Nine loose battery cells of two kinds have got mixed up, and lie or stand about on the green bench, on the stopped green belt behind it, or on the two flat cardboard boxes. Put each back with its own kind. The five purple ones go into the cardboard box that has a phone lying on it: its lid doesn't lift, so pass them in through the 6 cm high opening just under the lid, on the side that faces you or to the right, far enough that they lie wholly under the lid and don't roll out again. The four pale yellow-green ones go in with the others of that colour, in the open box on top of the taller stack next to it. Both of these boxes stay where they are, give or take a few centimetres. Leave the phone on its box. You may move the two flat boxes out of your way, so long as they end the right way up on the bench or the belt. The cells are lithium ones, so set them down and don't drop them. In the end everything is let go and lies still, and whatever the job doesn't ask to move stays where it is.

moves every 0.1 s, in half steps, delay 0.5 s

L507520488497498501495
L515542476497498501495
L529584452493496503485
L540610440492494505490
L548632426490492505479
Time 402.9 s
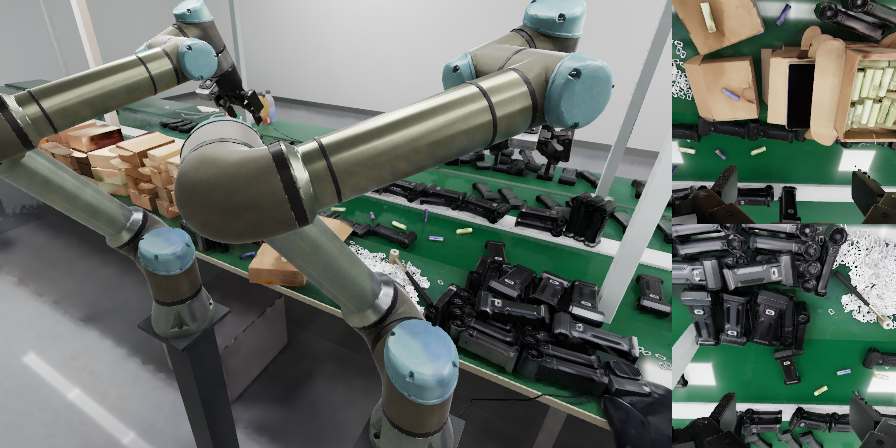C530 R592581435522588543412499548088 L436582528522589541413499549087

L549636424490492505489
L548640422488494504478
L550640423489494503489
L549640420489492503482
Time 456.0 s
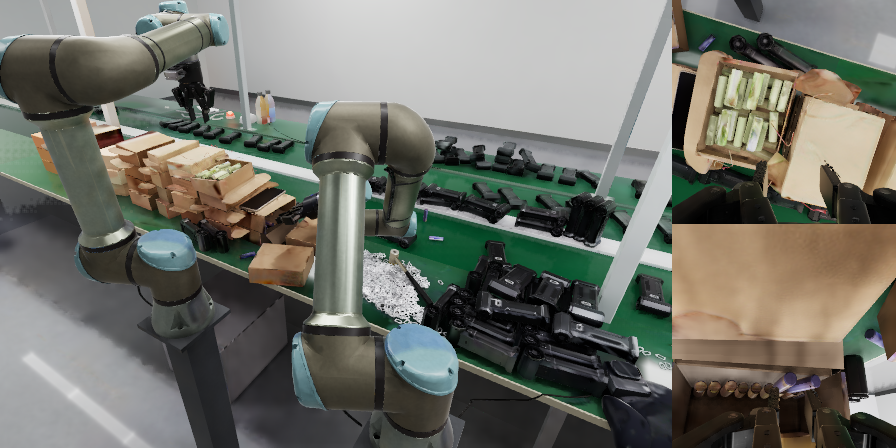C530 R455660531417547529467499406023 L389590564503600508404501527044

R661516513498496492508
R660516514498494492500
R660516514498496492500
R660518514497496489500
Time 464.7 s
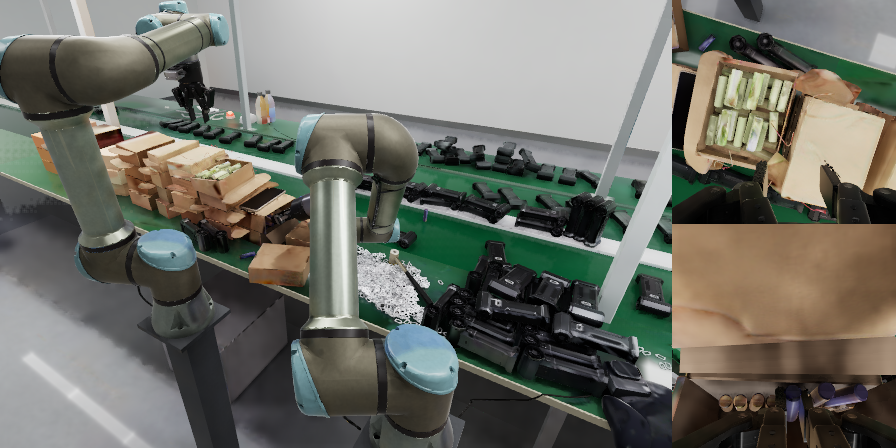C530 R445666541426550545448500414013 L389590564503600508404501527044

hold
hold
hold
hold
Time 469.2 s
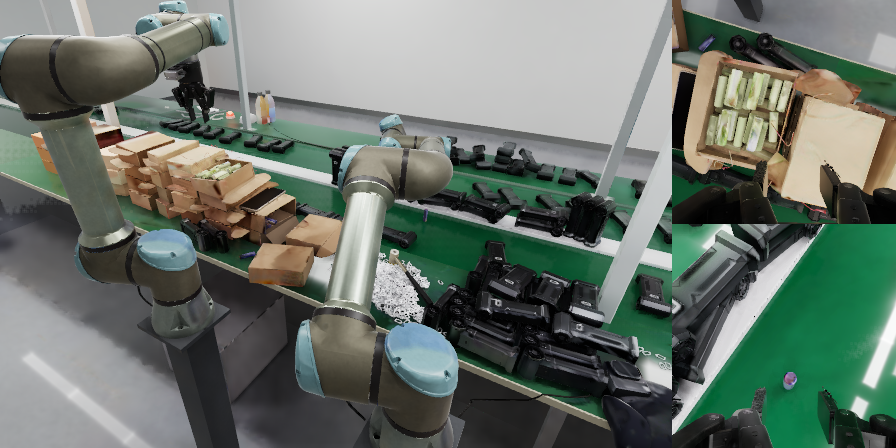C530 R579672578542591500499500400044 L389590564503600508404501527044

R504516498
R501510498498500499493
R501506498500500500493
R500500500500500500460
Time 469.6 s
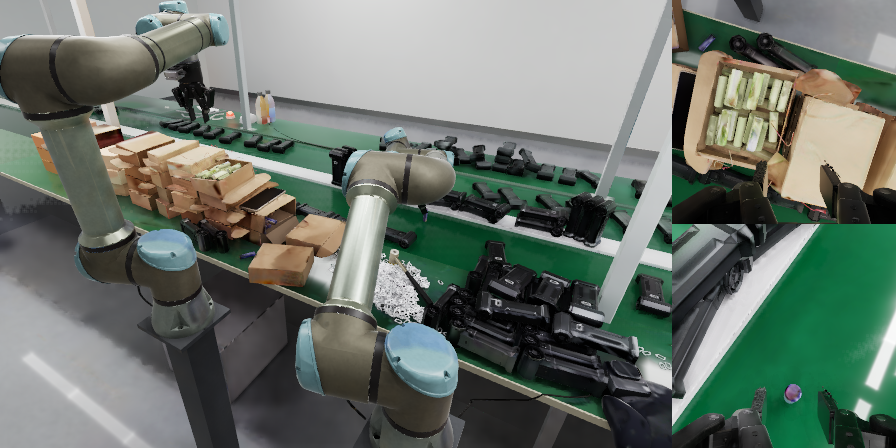C530 R582680578542591500499500400044 L389590564503600508404501527044

R497498501500500500463
R500492500500500500464
R500494500500500500478
R498500499500500500488
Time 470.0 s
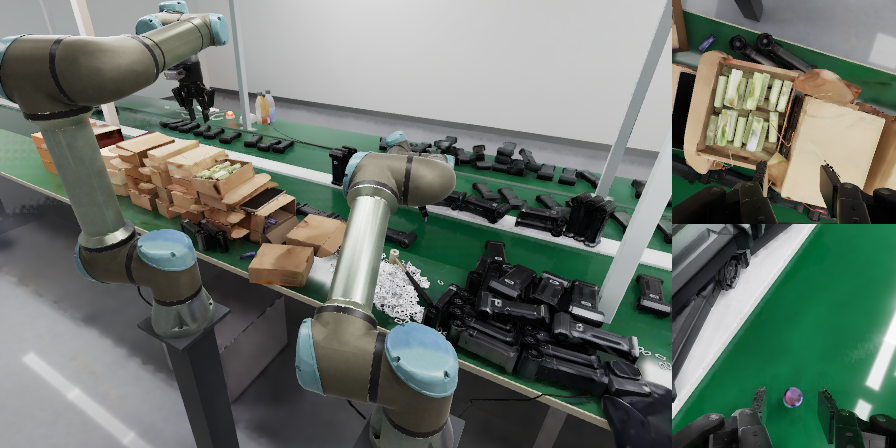C530 R583681578542591499499500400038 L389590564503600508404501527044

R500498500500500500488
R500498500500500500488
R500476500
R500454500
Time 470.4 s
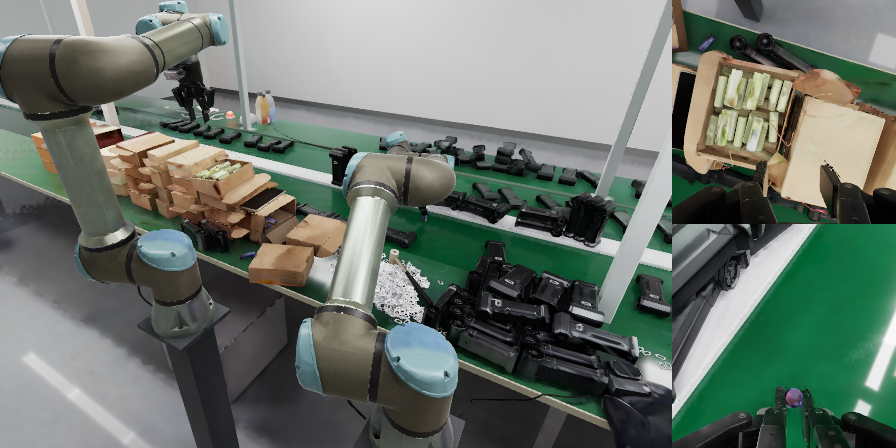C530 R582681578542591499499500400013 L389590564503600508404501527044

R486434496502502504490
R470432491504504509490
R427444474508508526490
R392456462512512538490
R360464449514514549490
R352464446515516552490
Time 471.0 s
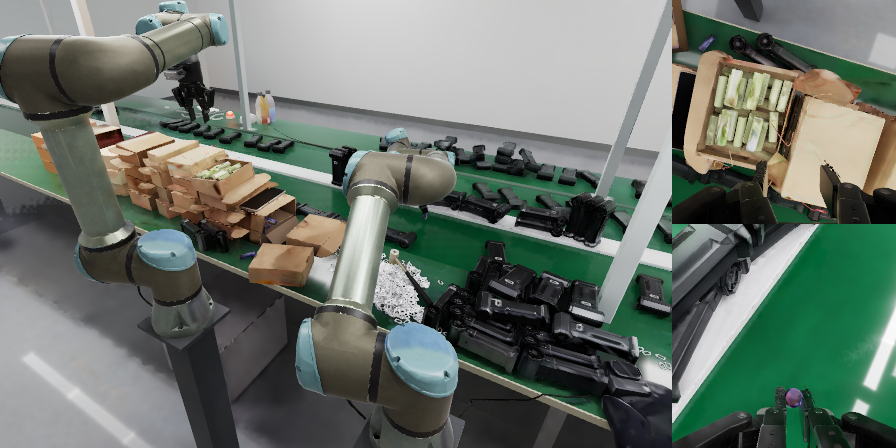C530 R581674577541591499499500400013 L389590564503600508404501527044

R344470444516516554490
R344474444516516554490
R344480444516516554490
R345484442516516554490
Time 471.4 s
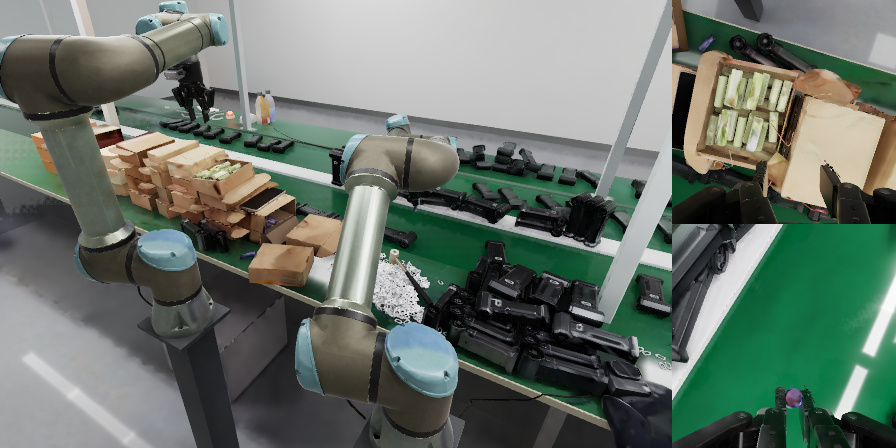C530 R565667571522598503492505400013 L389590564503600508404501527044

R345486442516516554490
R345488442516516554490
R344486444516516554490
R343488443516516554490
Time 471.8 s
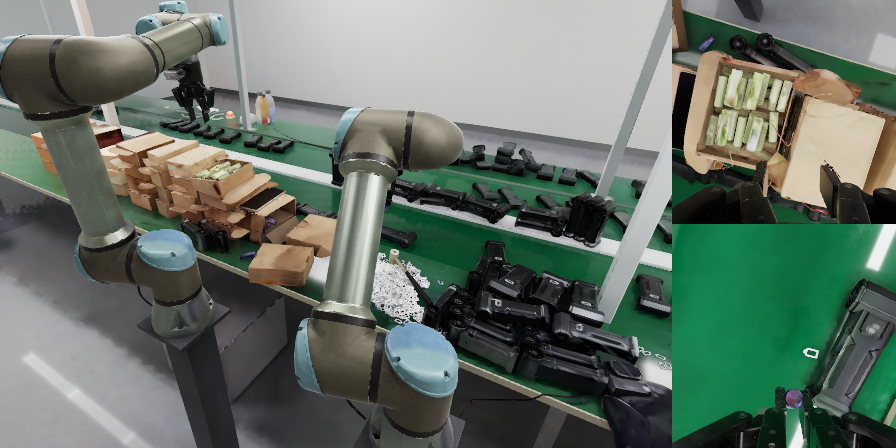C530 R537663561488599512479509403013 L389590564503600508404501527044

R345486442516516554490
R345486442516516554490
R355486446515516552490
R364488449513514548490
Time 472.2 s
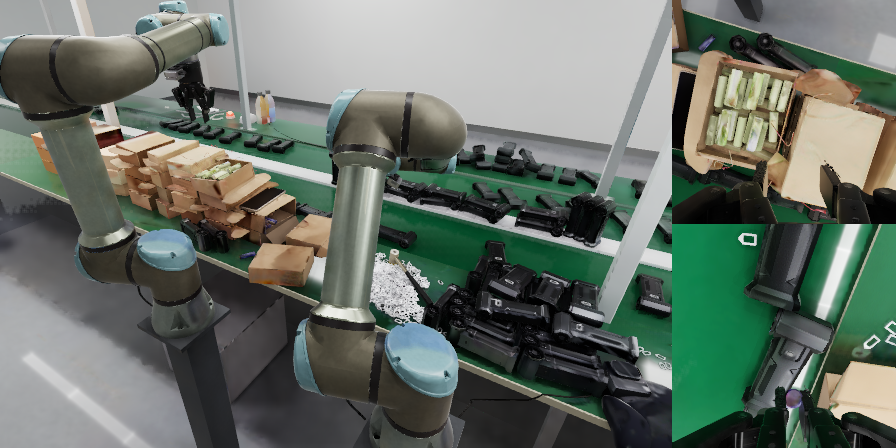C530 R509661550457587524466509407013 L389590564503600508404501527044

R400494460508510536490
R427496469506506525490
R466498486503504511490
R485502493
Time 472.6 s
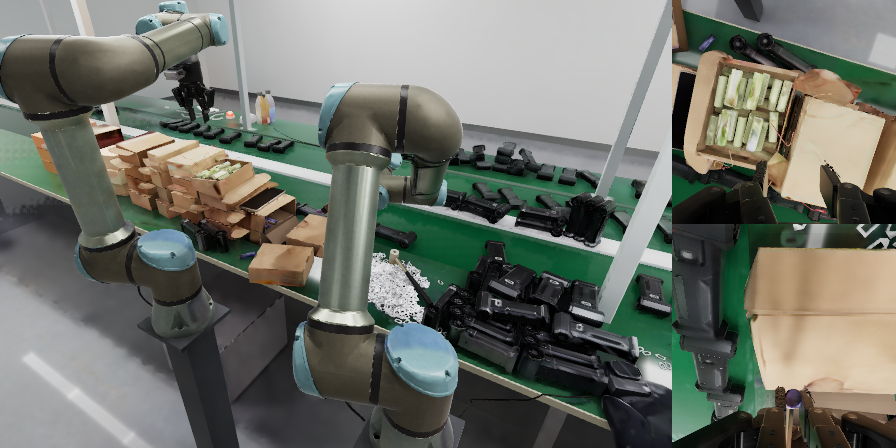C530 R482658540434565538454505411013 L389590564503600508404501527044

hold
hold
hold
R487520506
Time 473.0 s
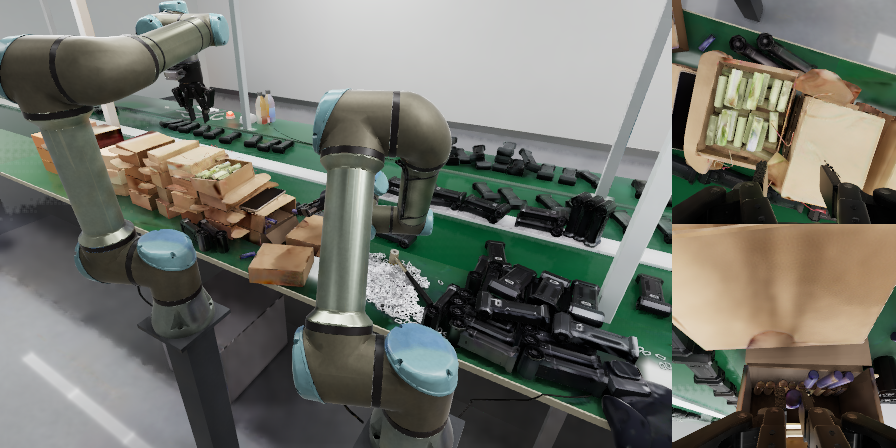C530 R467656534426550544449500414013 L389590564503600508404501527044

R473538514500502500490
R458544523
R453536527500504500490
R443522535
R435516540
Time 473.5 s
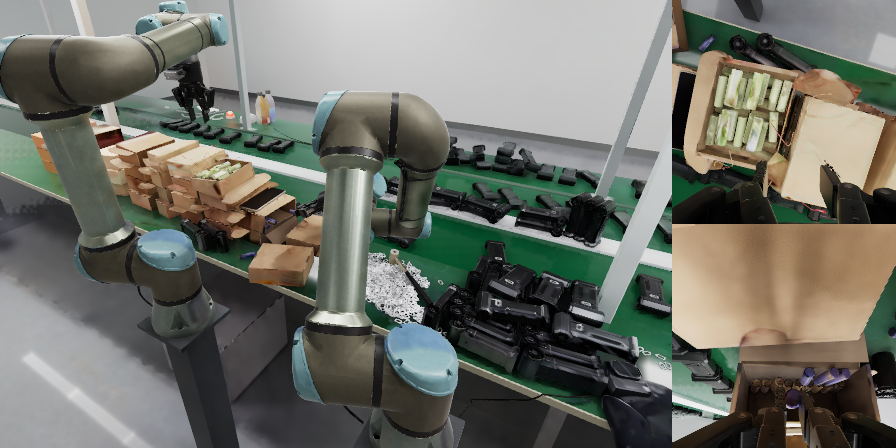C530 R466658535426550545448500414013 L389590564503600508404501527044

R439508538
R448510531
R465506523
R473506516
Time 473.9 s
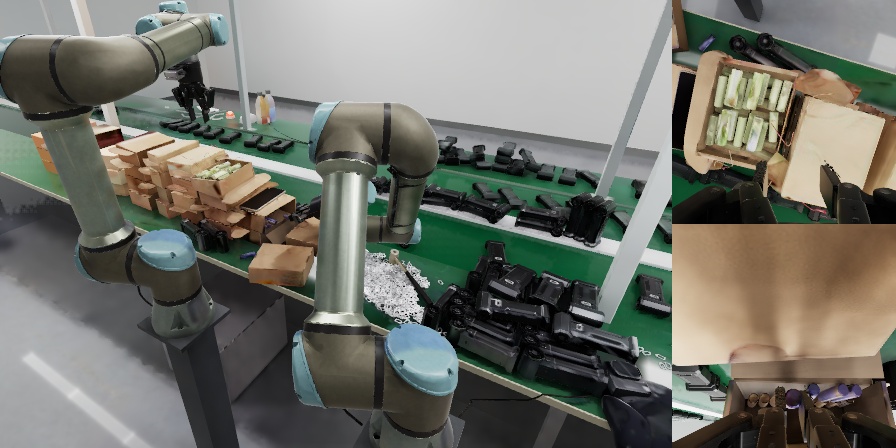C530 R457664540427550546447500415013 L389590564503600508404501527044

R488502509500500500514
R492502505500500500510
R496498502500500500510
hold
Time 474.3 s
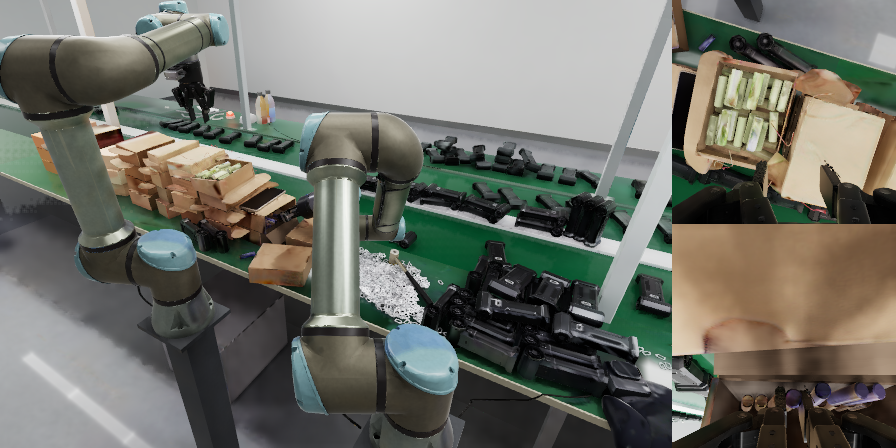C530 R449666545427550546447500415013 L389590564503600508404501527044

hold
hold
hold
R516494489
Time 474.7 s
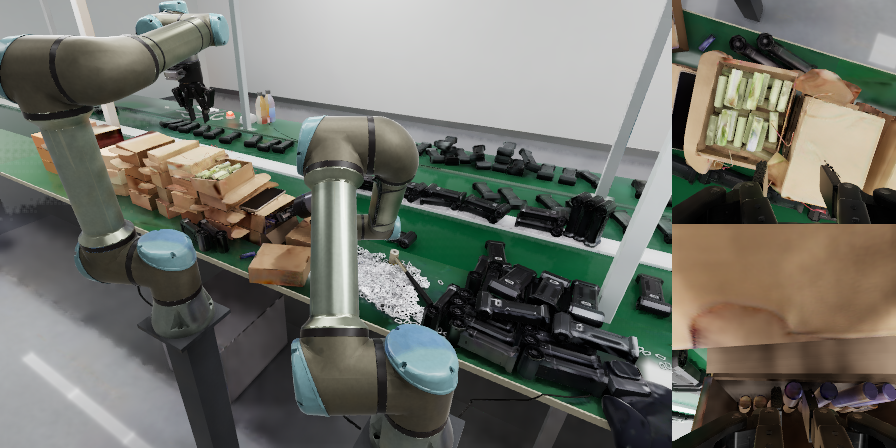C530 R447666546427550546447500415025 L389590564503600508404501527044

R534488479
R557476465
R566466461
R560464460500504500500
R548466464497510501500
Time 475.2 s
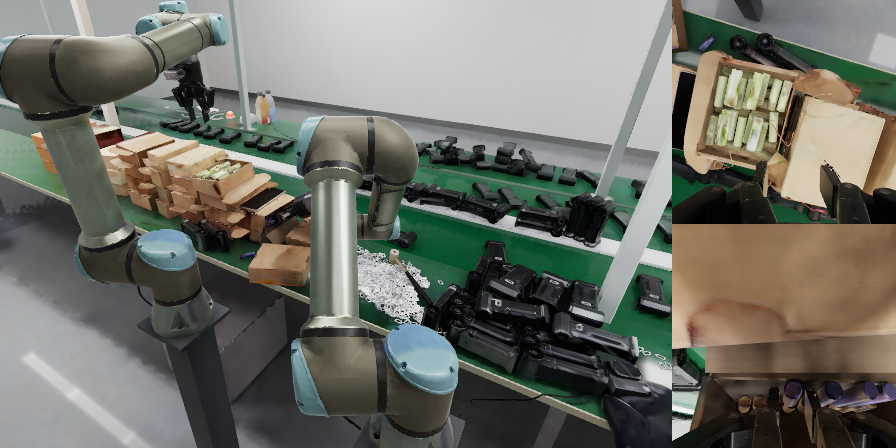C530 R448666545427550546447499415023 L389590564503600508404501527044

R525478456490526501500
R515488448485540502500
R488498436480558502500
R474498432477564502500
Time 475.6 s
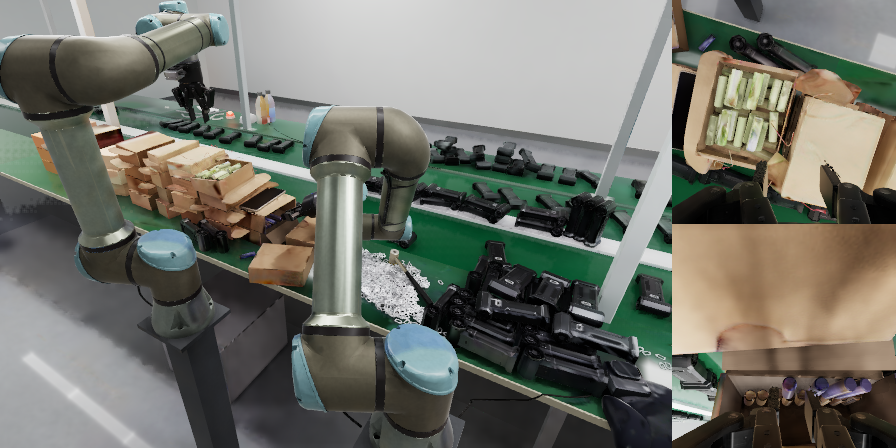C530 R459661538427550547446499416023 L389590564503600508404501527044

R458500427473570502500
R457500429473570502500
R453502428473570502506
R451502430475570503506
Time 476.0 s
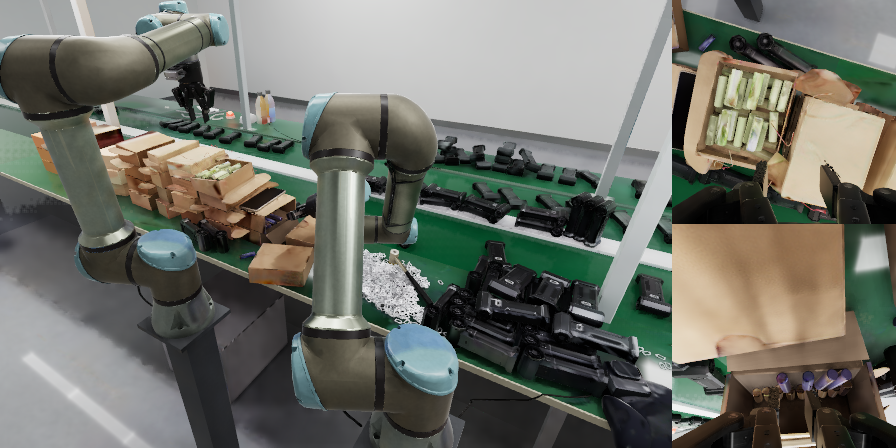C530 R460659529441555559425491434023 L389590564503600508404501527044

R449504434475568503507
R447502437475570503500
R442506450475568503500
R436510463475570503500
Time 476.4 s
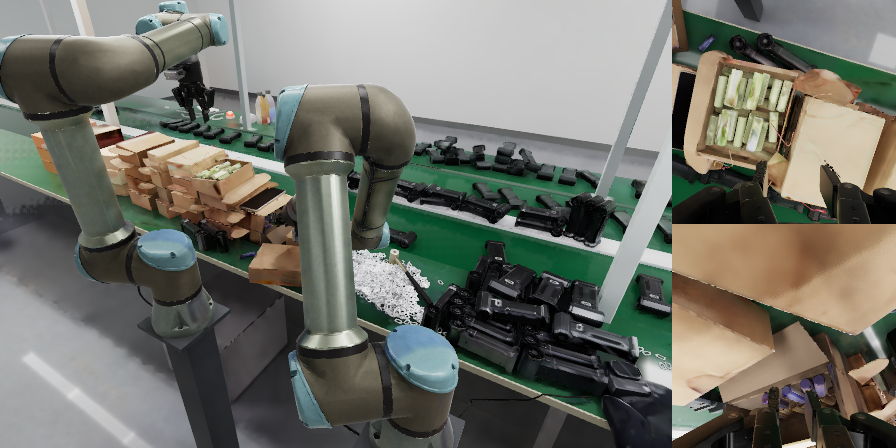C530 R453659517466564569406483470023 L389590564503600508404501527044

R429518482476568501500
R426524490474570500500
R424528498476566501500
R425528500475564503500
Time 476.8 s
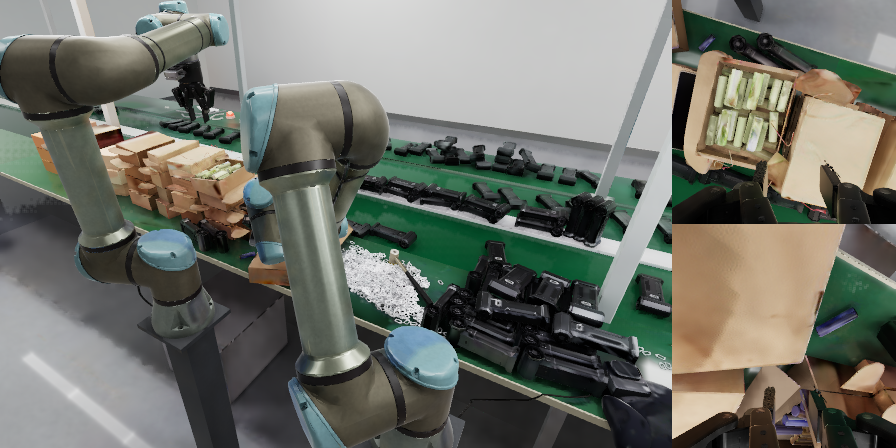C530 R442661505499577564404480522030 L389590564503600508404501527044

R442522502482550503500
R458516503487536502500
R481510500493516500500
R490504501497506501500
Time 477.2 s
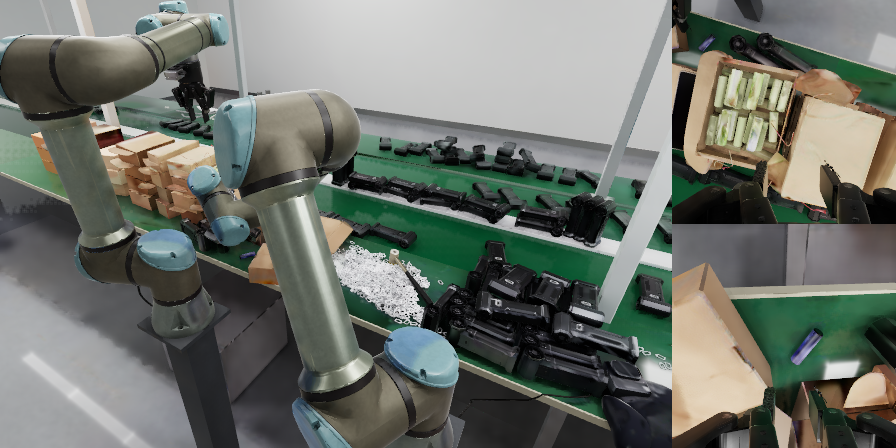C530 R429665503522586546423486563030 L389590564503600508404501527044

hold
hold
hold
hold
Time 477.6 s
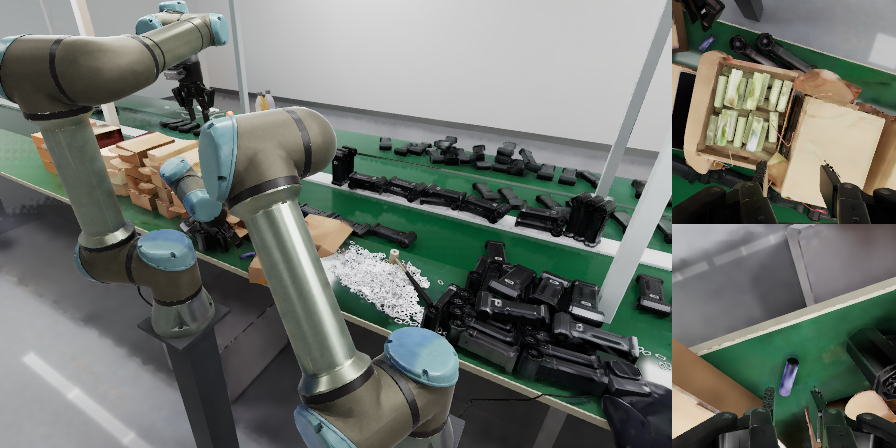C530 R422668503529589534438491578030 L389590564503600508404501527044

R507516504
R511532509
R518552516500498500500
R521562520
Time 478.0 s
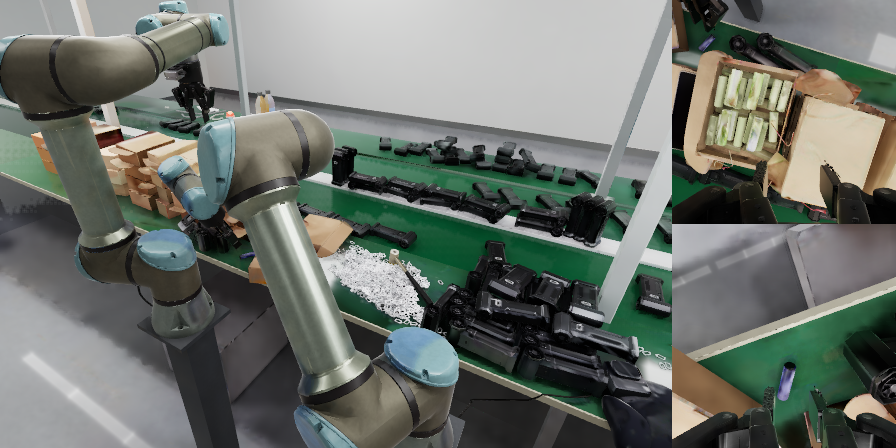C530 R422668503529589534438491578030 L389590564503600508404501527044

R517556518
R513544513
R509530508
R507524507
R504518505
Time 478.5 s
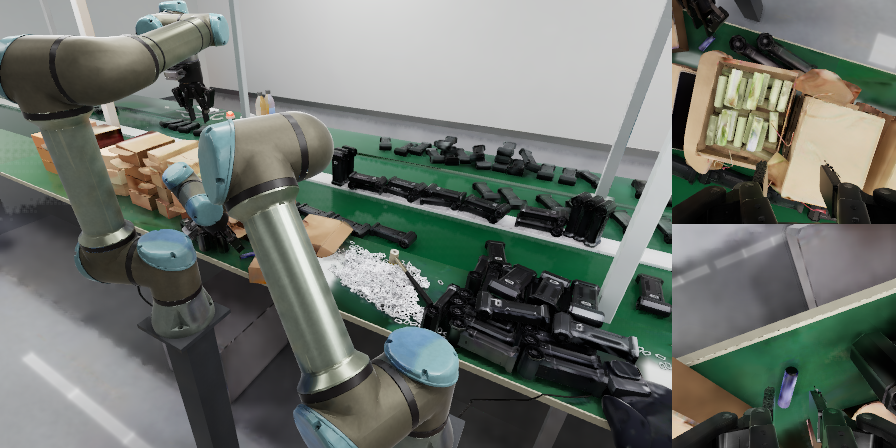C530 R424675506529589534437491577030 L389590564503600508404501527044

R503514502
R503506502498498499471
R502502501498498499471
R502500501498498499471
